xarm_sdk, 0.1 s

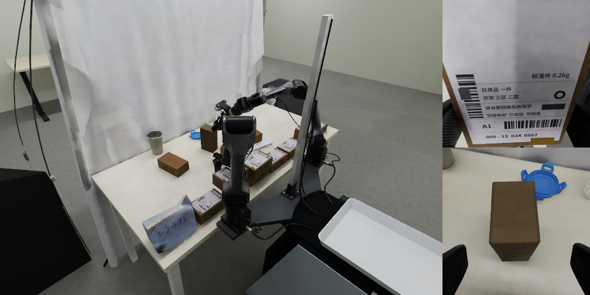R 433 -21 182, 68 14 -72, 23 -97 2, 89. L 146 209 129, 1 26 -97, -100 1 -1, 84. Camera -414 759 815, 60 -57 -56, -69 -73 0
right.set_servo_cartesian([432.7, -21.0, 182.1, 178.2, -44.1, 14.2])
right.set_gripper_position(763)
left.set_servo_cartesian([146.2, 209.0, 129.1, -179.7, 14.9, -90.5])
left.set_gripper_position(716)

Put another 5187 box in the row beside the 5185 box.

right.set_servo_cartesian([435.6, -15.2, 190.1, 179.5, -45.4, 13.8])
right.set_gripper_position(756)
left.set_servo_cartesian([144.9, 210.3, 126.9, -180.4, 15.1, -90.2])
left.set_gripper_position(586)
